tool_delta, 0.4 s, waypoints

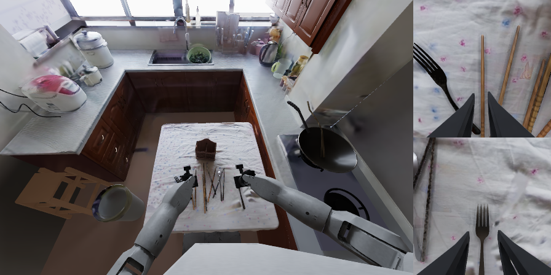R 222 914 272, -3 98 17, 99 0 15, 40. L -103 929 270, -5 98 21, 98 0 20, 19. Base. Head 0 55. Camera 963, 1 82 57, 100 -1 0

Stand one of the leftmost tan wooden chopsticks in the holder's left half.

R500500500500500500499 L501496507500500499501 B500500500
